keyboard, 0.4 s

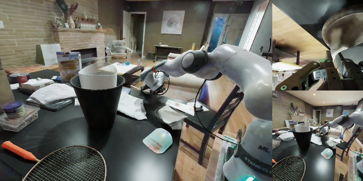R 88 507 1133, -43 69 58, -80 0 -59, 14. Camera 522, 2 41 91, 100 -6 0

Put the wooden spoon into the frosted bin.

> x14
